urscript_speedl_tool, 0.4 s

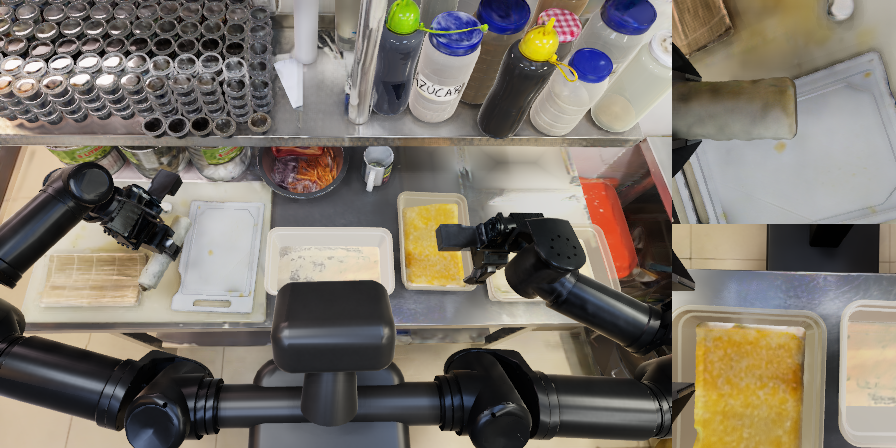R 313 898 312, -14 99 0, -2 -1 100, 68. L -377 923 348, 1 100 -1, 93 -1 -36, 39. Camera 1067, 2 91 41, 100 -2 0

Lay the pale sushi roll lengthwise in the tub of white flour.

speedl(in_tool([0.000, 0.000, 0.000, 0.00, 0.00, 0.00]), a=5) # right
rq_move(92) # right
speedl(in_tool([0.117, 0.238, -0.001, 0.01, 0.00, 0.84]), a=5) # left
rq_move(168) # left
